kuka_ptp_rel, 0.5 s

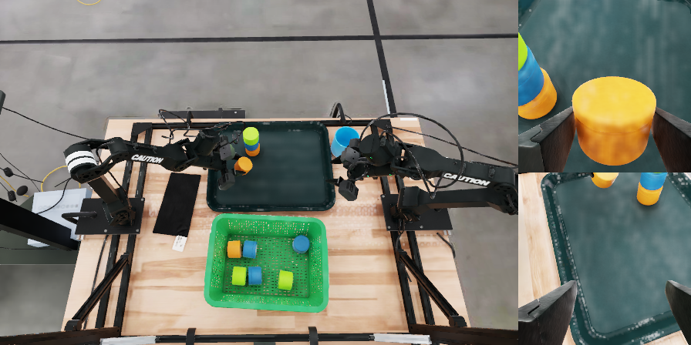R joints -18 48 40 -36 -1 0, 85 -209 191, 23 68 -69, 95 -32 -1, 62. L joints 29 96 42 14 15 11, 160 72 87, 13 -77 -63, -99 -17 1, 51. Camera -301 4 1036, 42 1 -91, -1 -100 -1

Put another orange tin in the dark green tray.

R: GRIP(62.3)
L: PTP_REL {A1 0.53, A2 12.73, A3 -9.48, A4 36.90, A5 2.62, A6 -4.11}
L: GRIP(38.4)
